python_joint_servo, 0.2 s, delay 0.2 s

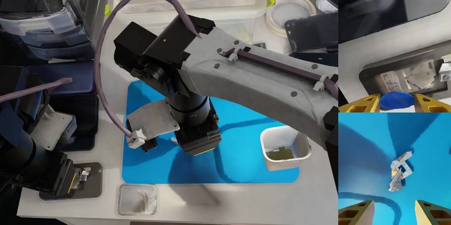R joints 55 134 114 -70 1 -57, 266 59 49, 1 0 -100, 93 37 1, 38. L joints -4 77 37 -51 1 8, 182 298 32, -2 0 -100, -21 -98 0, 30. Camera -1 -2 702, 41 15 -90, 6 -99 -13
right.servo_j([0.954, 2.339, 1.983, -1.215, 0.013, -0.997])
right.gripper.move(0.038)
left.servo_j([-0.072, 1.345, 0.640, -0.886, 0.010, 0.146])
left.gripper.move(0.030)

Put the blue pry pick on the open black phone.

right.servo_j([0.950, 2.340, 1.950, -1.181, 0.014, -1.015])
right.gripper.move(0.037)
left.servo_j([-0.072, 1.343, 0.610, -0.857, 0.011, 0.144])
left.gripper.move(0.027)
